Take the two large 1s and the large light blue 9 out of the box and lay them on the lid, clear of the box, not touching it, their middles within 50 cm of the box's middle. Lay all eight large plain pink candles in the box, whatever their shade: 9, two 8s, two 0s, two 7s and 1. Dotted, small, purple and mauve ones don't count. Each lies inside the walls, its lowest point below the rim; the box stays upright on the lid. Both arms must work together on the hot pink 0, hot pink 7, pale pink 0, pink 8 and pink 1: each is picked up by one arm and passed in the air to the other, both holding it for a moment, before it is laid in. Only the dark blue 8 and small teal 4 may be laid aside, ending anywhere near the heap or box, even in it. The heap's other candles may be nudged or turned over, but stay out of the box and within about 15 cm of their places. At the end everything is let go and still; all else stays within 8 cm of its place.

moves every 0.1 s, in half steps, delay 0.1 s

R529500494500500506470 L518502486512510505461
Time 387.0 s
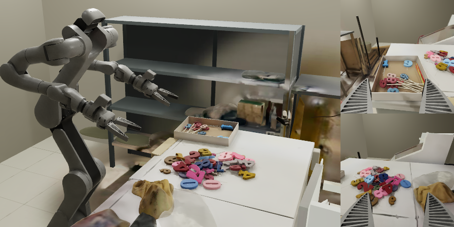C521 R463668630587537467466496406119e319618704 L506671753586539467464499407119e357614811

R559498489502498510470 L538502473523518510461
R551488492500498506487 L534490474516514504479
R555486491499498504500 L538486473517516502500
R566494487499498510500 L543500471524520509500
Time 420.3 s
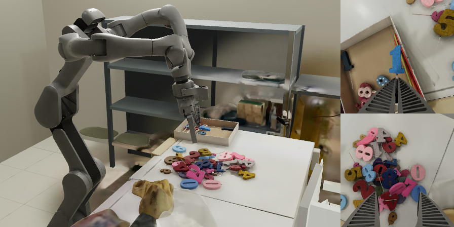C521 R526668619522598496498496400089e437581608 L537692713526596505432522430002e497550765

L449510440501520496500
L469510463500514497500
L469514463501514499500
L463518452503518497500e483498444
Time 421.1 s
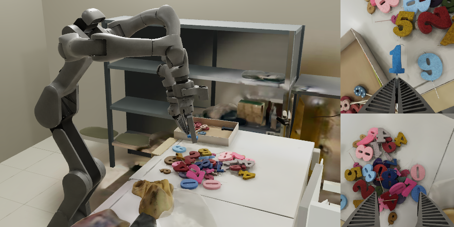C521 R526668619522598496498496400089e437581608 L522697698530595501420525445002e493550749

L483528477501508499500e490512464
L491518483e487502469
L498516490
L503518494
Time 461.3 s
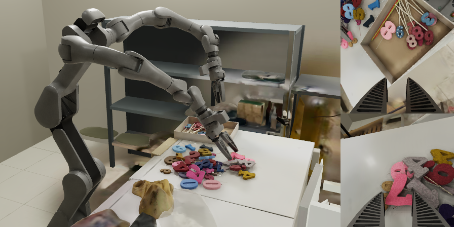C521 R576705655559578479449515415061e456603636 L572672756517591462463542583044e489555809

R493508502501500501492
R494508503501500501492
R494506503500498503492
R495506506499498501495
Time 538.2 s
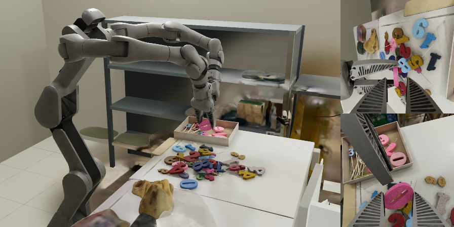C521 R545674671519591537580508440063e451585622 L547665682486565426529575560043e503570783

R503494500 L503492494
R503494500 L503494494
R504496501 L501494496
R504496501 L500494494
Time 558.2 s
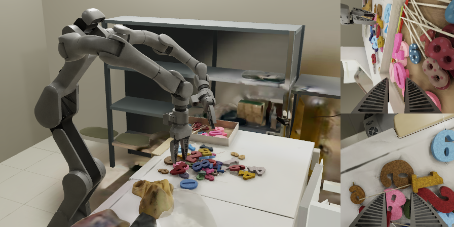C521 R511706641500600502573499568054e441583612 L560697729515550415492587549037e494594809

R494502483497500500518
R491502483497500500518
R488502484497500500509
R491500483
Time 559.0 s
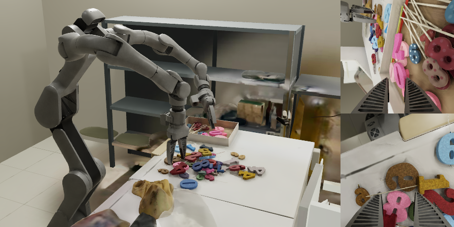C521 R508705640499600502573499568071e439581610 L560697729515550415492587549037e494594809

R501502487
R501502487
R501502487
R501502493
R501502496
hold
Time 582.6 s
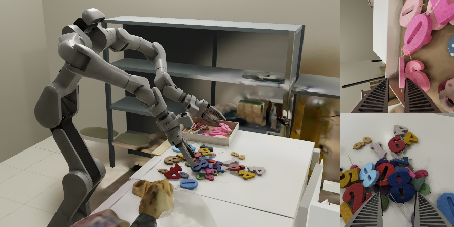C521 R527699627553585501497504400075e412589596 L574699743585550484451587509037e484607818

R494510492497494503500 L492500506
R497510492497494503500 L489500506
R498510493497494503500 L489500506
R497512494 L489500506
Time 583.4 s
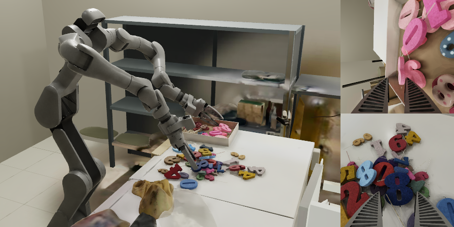C521 R529702625552585503502502400075e415589597 L570697744585550484451587509037e483607820

R503514500 L489500506
R503512500 L489500506
R504510501 L489500506
R504510501 L489500506
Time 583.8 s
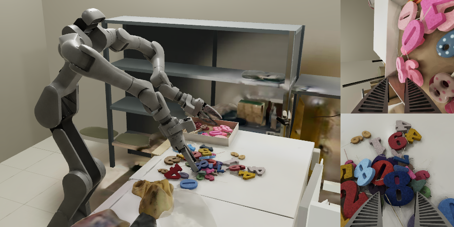C521 R529704625551586503502502400075e416590598 L569697744585550484451587509037e482607821

R503506500500498500495 L492502506
R501502501500498500495 L496502504
R500500500500500500492 L499502504
R500500500500500500492 L499502504
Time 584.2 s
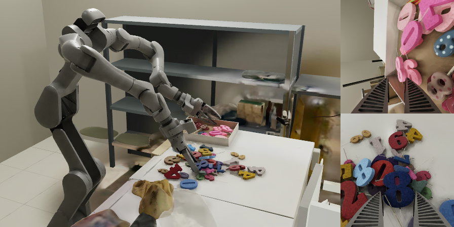C521 R530705625552586503503502400069e417590598 L567697745585550484451587509037e482607821

R500500500500500500492 L499502504
R499500499500500500492 L500502503
R499500499500500500495
R500500500500500500495
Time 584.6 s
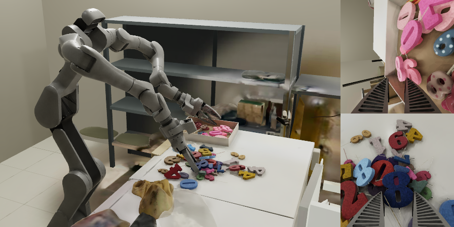C521 R530705625552586503503502400065e417590598 L567697745585550484451587509037e482607821

R499500501500500500506
hold
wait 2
R500490500
R503478500
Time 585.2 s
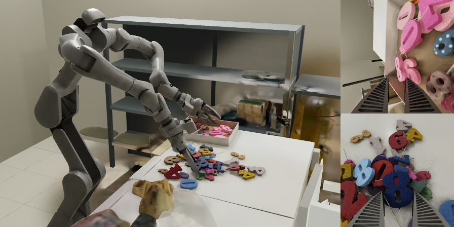C521 R530705625552586503503502400065e417590598 L567697745585550484451587510037e482607821

R508472500
R510470504
R522470506
R530472506
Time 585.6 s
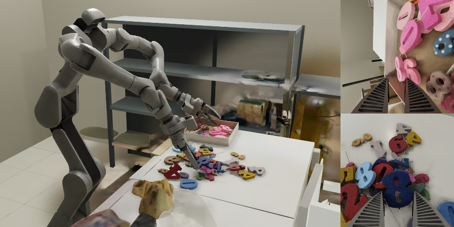C521 R531701625552586503503501400065e417588598 L567697745585550484451587510037e482607821

R536474506
R537474510
R537470510
R534466510
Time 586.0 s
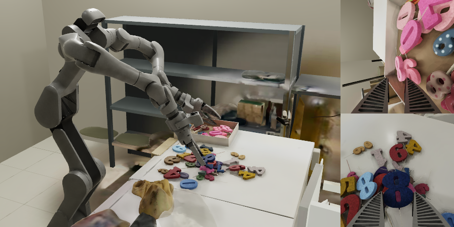C521 R537697626552586503503501400065e422587600 L567697745585550484451587510037e482607821

R533452508
R533442508e520490510
R522458506e512498505
R501490501
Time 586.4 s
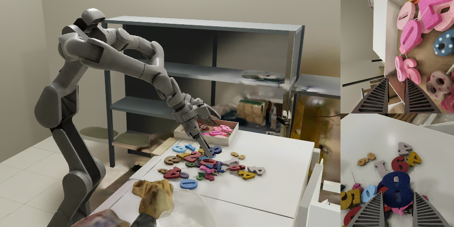C521 R544688627553585503504501400065e426585602 L567697745585550484451587510037e482607821

R493504502
hold
hold
hold
hold
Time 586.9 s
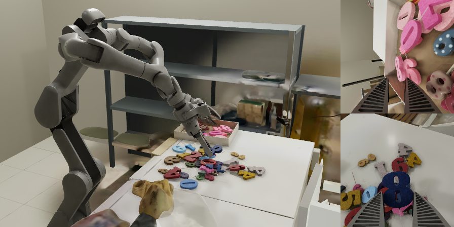C521 R544688627552585503504501400065e426585602 L567697745585550484451587510037e482607821

hold
hold
hold
R500506470499496501500
R500510441496492502500
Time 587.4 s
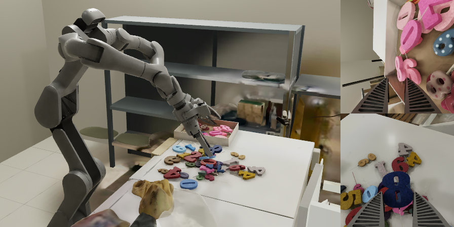C521 R544687627552586503504502400065e426585602 L567697745585550484451587510037e482607821

R499514421493492502500
R493516442496496502500
R495516444494494500500e490514496
R494520432494492500500
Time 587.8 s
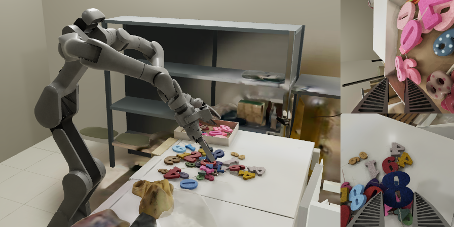C521 R545689616551586504509499400065e426585601 L567697745585550484451587510037e482607821

R495522422496492502500
R496516445496494502500
R495522446496494502500
R497526438494492500500
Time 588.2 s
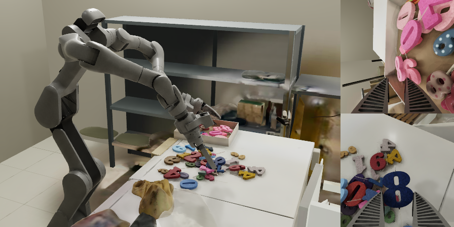C521 R545691604551586504514497401065e425588601 L567697745585550484451587510037e482607821

R497528427493492502500
R497520456496494502500
R499526469497496500500e502526504
R496534472497494500500e502530504
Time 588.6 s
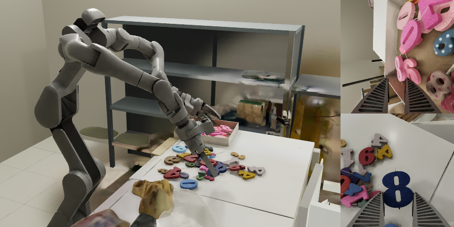C521 R545695593550586504518494402065e426590602 L567697745585550484451587510037e482607821

R495536473
R498524482
R500522492
R498524496
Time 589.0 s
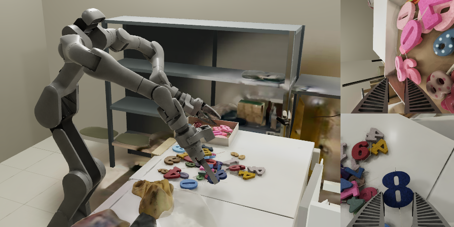C521 R545700589550586504519494402065e427594603 L567697745585550484451587510037e482607821

R499524499
R499520499
R499516499
R499514499
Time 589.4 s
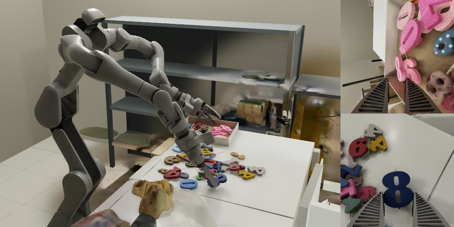C521 R545703589550586504519494402065e428596604 L567697745585550484451587510037e482607821

R499514499
R499516499
R499512499
R499506499497498500514
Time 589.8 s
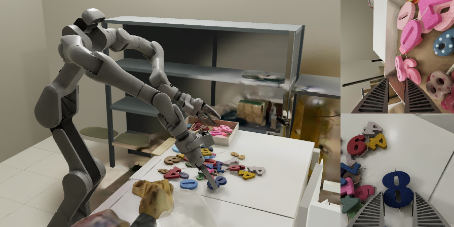C521 R545706589550586504519494402065e428597604 L567697745585550484451587510037e482607821

R497504500497498500510
R497502500497498500506
hold
hold
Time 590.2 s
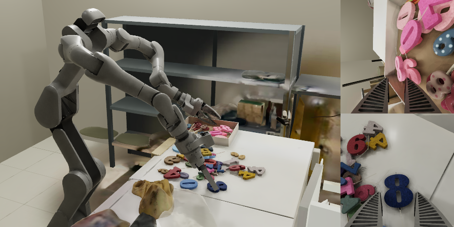C521 R545706589550586504519493402074e428598604 L567697745585550484451587510037e482607821

hold
hold
hold
hold
hold
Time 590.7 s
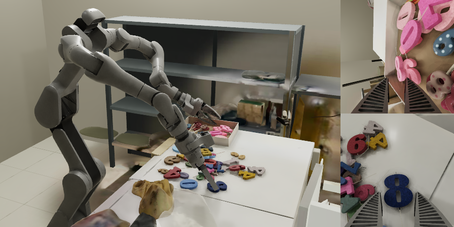C521 R545706589550586503520492402074e428597604 L567697745585550484451587510037e482607821

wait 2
R500484500
R500466500
R499442499499498501500
R497428497
R500442506492488503495
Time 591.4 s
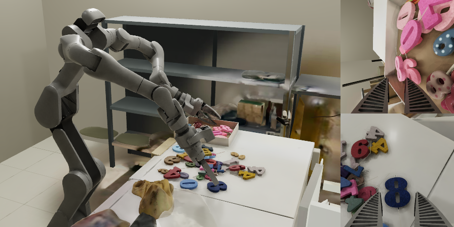C521 R545700589550586503521492402074e427594603 L567697745585550484451587510037e482607821

R499466510485478505495
R499484518482472505492
R501490523479470505492e507490504
R504492525479468505493
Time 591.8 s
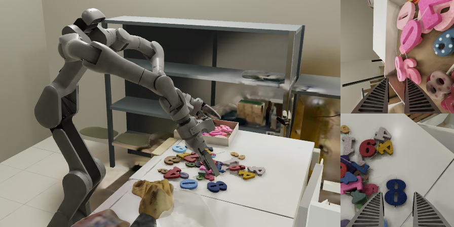C521 R544692590547588500536481409065e428587602 L567697745585550484451587510037e482607821

R504492528480470507500
R501492523479470505500
R505490524479468505500
R505492524479468505500
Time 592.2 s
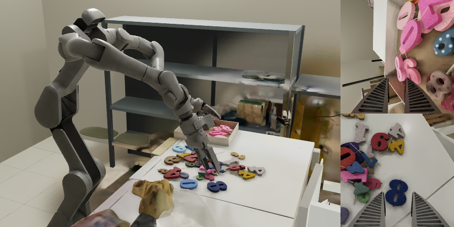C521 R545691593544590496555469422060e429585603 L567697745585550484451587510037e482607821

R507492525479468505500
R504492525480468507500
R504492525480468507500
R504494525480468507500
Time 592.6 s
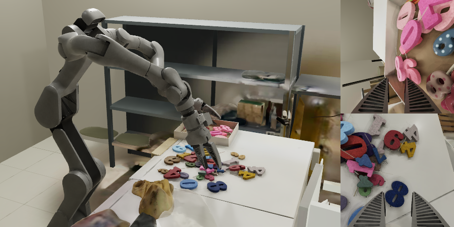C521 R545690596542590492572461442060e432581605 L567697745585550484451587510037e482607821

R504494525479468508500
R504494522479466508500
R504496525479466508500e512494508
R502498524481468509500e513496509
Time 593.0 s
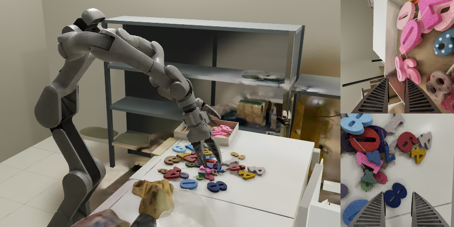C521 R546689599539591487585458467060e435577607 L567697745585550484451587510037e482607821

R504500528483470509500
R501502525482468511500
R501498523482468511500
R502498524482468511500
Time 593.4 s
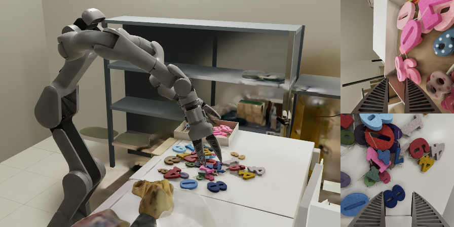C521 R546689603537591483591461489060e437576609 L567697745585550484451587510037e482607821

R502500521482468511500
R504502520481466512500
R504500517481468512500
R504500520481468512500
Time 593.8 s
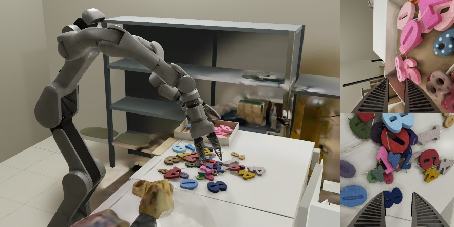C521 R546690607534592479593470519060e442573613 L567697745585550484451587510037e482607821

R504500517481468512500
R504500517481468512500e518500519
R504500517482468514500e516502518
R504504522484470512500
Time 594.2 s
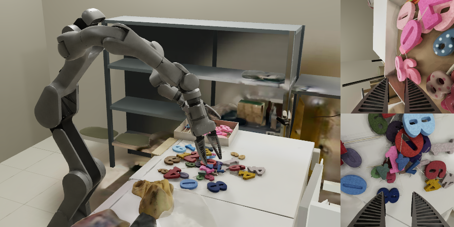C521 R546690609531591473588482543060e445571617 L567697745585550484451587510037e482607821

R505504527484470512500
R502514515484472512500
R505520510485476511500
R503526503492486506500
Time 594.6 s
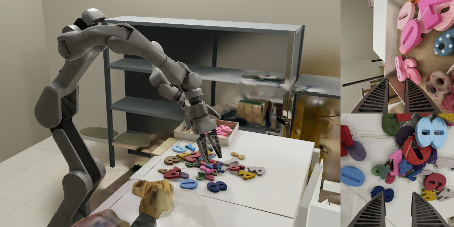C521 R548691613530590469578495562060e449571622 L567697745585550484451587510037e482607821

R503526500497494503500
R503522497
R501520499
R501516499499498501500
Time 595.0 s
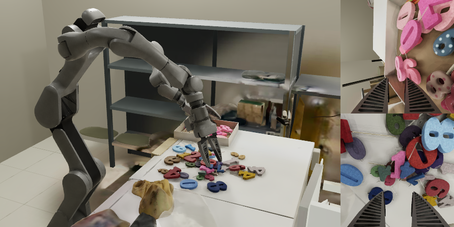C521 R548694613530590468576498565060e451574623 L567697745585550484451587510037e482607821

R501516496
R503516497
R501516499
R500510500
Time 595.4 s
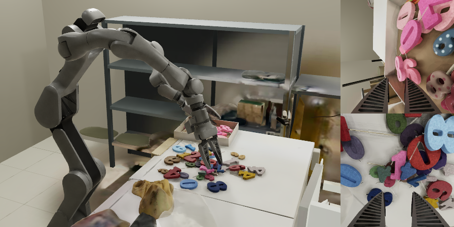C521 R549697612530590468575498566060e451576624 L567697745585550484451587510037e482607821

R500506500
hold
hold
hold
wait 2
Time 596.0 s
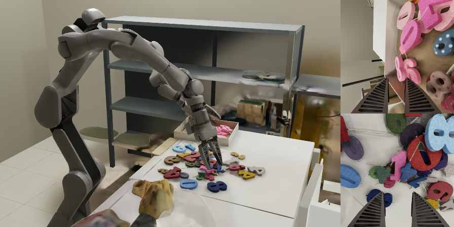C521 R549698612530590468575498566060e452577624 L567697745585550485451587510037e482607821

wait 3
R503504497499500501495
R503506494499500501495
R504508493500500500492
R503508494500500500492
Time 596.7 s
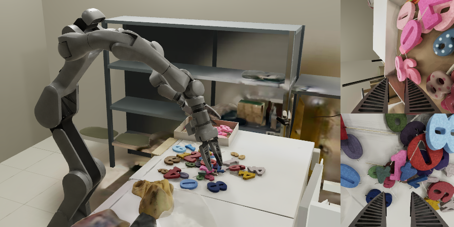C521 R550699612530590468575499566054e452578625 L567697745585550485451587510037e482607821

R503508494500500500492
R501510496500500500492
R503512494500500500492
R501510496500500500492
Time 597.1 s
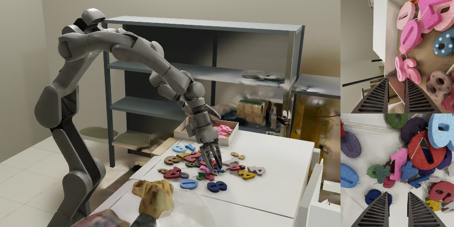C521 R550700611530590468575499566040e452580625 L567697745585550485451587510037e482607821

R501510496500500500492
R501510496500500500492
R501512496500500500492
R501508499500500500492
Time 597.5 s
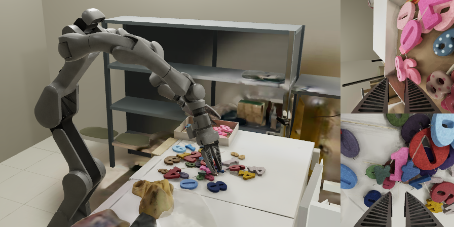C521 R551702610530590468575499566027e453582625 L567697745585550485451587510037e482607821

R503508497499500501492
R503510497499500501492
R501512496500500500495
R498510496
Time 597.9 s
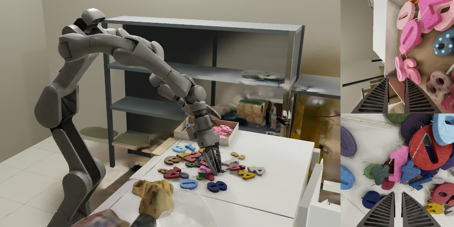C521 R552704609530590468575499566014e453584626 L567697745585550485451587510037e482607821

R501508496
R501510493
R503512494
R501510499
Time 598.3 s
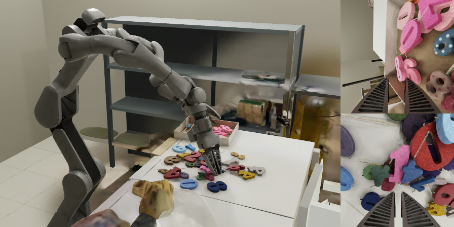C521 R552706609530590468575499566014e453586626 L567697745585550485451587510037e482607821

R501508499
R503510497
R504512496
R501508499
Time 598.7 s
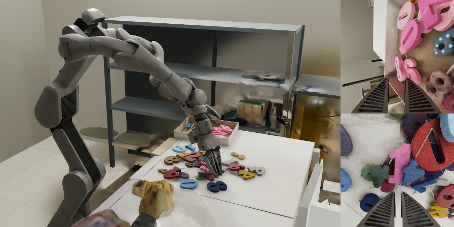C521 R553707608530590468575499566014e453588626 L567697745585550485451587510037e482607821

R500504500500500500495
R500502500500500500495
R500500500500500500495
R500500500500500500495
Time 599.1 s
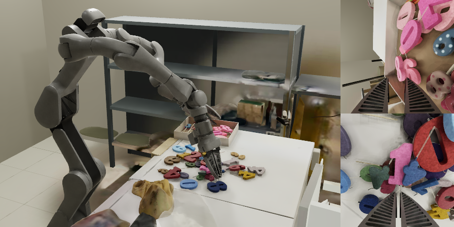C521 R553708608530590468575499566005e454589627 L567697745585550485451587510037e482607821

hold
hold
hold
hold
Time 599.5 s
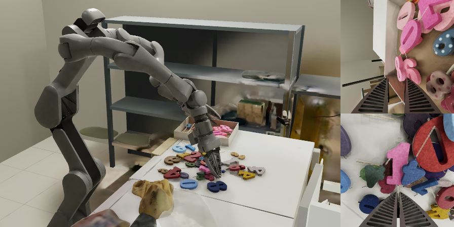C521 R553708608530590468575499566001e454588627 L567697745585550485451587510037e482607821

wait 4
R497492500
R496484499
R494476492496500504500
R492472485492500509500
R488472486488500516500
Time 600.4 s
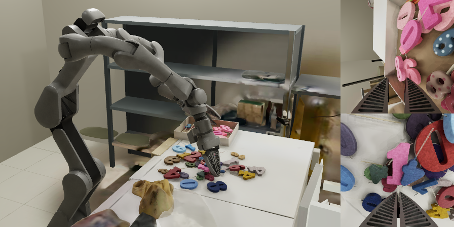C521 R551706607528590467574502567001e454587627 L567697745585550485451587510037e482607821

R485472486484498521500
R484476494485498522500
R484476499487498520500
R489466503493500513500
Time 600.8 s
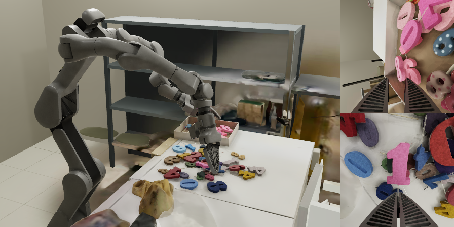C521 R548699602516588456572520566001e457590633 L567697745585550485451587510037e482607821

R492456512499500507500e505484507
R498442509
R500434503
R503454503
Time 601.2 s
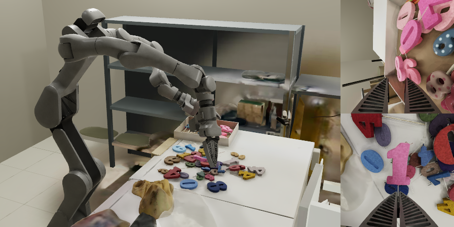C521 R546691602511588454570526566001e458589636 L567697745585550485451587510037e482607821

R505478507
R503496511
R503498511
R505498510
